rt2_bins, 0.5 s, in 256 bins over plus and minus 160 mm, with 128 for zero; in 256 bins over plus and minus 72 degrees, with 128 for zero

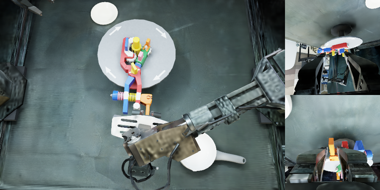R -97 -29 136, 50 -6 -86, 13 99 0, 18. L 182 254 220, -36 -58 -73, 85 -53 0, 38. Camera -263 -23 776, 33 1 -95, 2 -100 0

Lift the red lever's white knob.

0 121 125 148 134 132 127 189 128 128 128 128 128 128 108
